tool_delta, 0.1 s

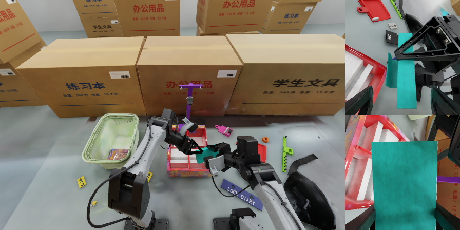R 159 606 325, -57 58 58, -19 -78 59, 54. L 94 576 333, 85 50 -13, 26 -63 -73, 69. Camera 822, -2 73 68, 100 2 0

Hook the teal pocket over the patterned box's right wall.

R500500500500500500488 L502498509501501502499
